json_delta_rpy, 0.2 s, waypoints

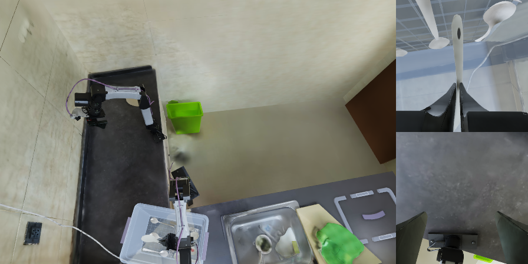R 282 -268 295, 48 2 -88, 3 -100 -1, 87. L 258 475 84, 56 -25 -79, 60 78 17, 4. Camera 81 564 1363, -23 -40 -89, -87 49 0

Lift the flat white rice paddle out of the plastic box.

{"right": {"position": {"x": 0.1, "y": 0.0, "z": 0.1}}, "left": {"position": {"x": 9.1, "y": -0.4, "z": 13.7}, "rotation": {"roll": -1.0, "pitch": -5.1, "yaw": -0.8}, "grip": 0.00}}
